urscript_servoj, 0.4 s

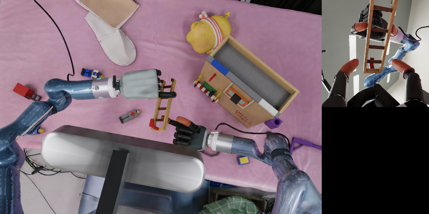R joints 56 -83 -2 -56 38 -69 38, 360 -41 231, 10 74 67, 4 67 -74, 58, tips 29 92 127, 23 141 141, 4 69 73, -14 77 67, -32 79 67. L joints -49 -101 -55 -44 -9 -68 136, 422 -6 257, 14 -60 -79, 8 -78 62, 45, tips -17 90 124, -3 129 151, 7 71 81, 25 77 72, 45 80 77. Camera 228 -36 1111, 18 4 -98, 20 -98 0
servoj([0.9703, -1.4492, -0.0306, -0.9760, 0.6716, -1.2086, 0.6580]) # right
rq_move(112) # right
set_thumb([0.029, 0.092, 0.127]) # right
set_index([0.023, 0.141, 0.141]) # right
set_middle([0.004, 0.069, 0.073]) # right
set_ring([-0.014, 0.077, 0.067]) # right
set_little([-0.032, 0.079, 0.067]) # right
servoj([-0.8554, -1.7561, -0.9683, -0.7708, -0.1511, -1.1833, 2.3809]) # left
rq_move(140) # left
set_thumb([-0.017, 0.090, 0.124]) # left
set_index([-0.003, 0.129, 0.151]) # left
set_middle([0.007, 0.071, 0.081]) # left
set_ring([0.025, 0.077, 0.072]) # left
set_little([0.045, 0.080, 0.077]) # left

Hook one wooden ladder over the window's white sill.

servoj([0.9855, -1.4334, -0.0216, -1.0157, 0.6798, -1.1806, 0.6561]) # right
rq_move(115) # right
set_index([0.023, 0.140, 0.141]) # right
servoj([-0.8556, -1.7565, -0.9686, -0.7698, -0.1511, -1.1844, 2.3816]) # left
rq_move(255) # left
set_thumb([-0.017, 0.089, 0.124]) # left
set_index([-0.003, 0.128, 0.151]) # left
